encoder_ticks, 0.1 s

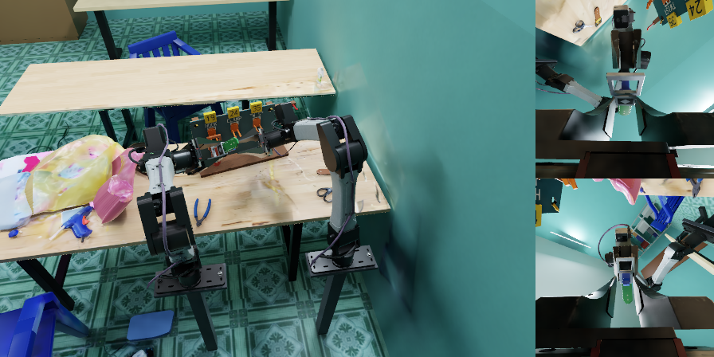R joints 17 104 69 -11 -75 99, 317 44 237, -10 98 -19, -79 -19 -58, 33. L joints 11 65 47 -28 67 -97, 263 107 278, 43 -86 -27, 76 19 62, 38. Camera -539 74 974, 69 -10 -72, -14 -99 0
2236,3231,2834,1923,1197,3171,33,2169,2784,2586,1729,2815,947,38

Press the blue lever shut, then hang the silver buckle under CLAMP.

2238,3192,2791,2066,1183,3221,33,2153,2774,2600,1761,2821,957,24
